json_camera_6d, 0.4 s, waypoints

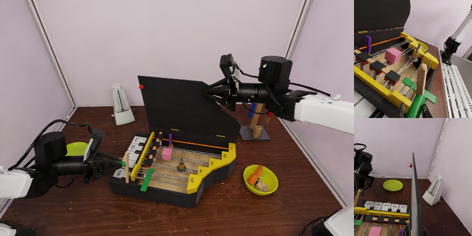R 91 -82 574, -96 -8 25, 23 -74 63, 12. L -183 142 582, 98 1 20, 19 30 -93, 20. Camera 630, -1 -78 -62
{"right": {"position": [0.091, -0.082, 0.574], "rotation": [-0.138, -0.668, -0.731, 0.226, -0.740, 0.633], "gripper": 0.012}, "left": {"position": [-0.183, 0.142, 0.582], "rotation": [0.073, -0.953, -0.295, 0.189, 0.304, -0.934], "gripper": 0.020}}

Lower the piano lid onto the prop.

{"right": {"position": [0.077, -0.021, 0.547], "rotation": [-0.398, -0.405, -0.823, 0.183, -0.914, 0.361], "gripper": 0.011}, "left": {"position": [-0.183, 0.142, 0.582], "rotation": [0.073, -0.953, -0.295, 0.189, 0.304, -0.934], "gripper": 0.015}}
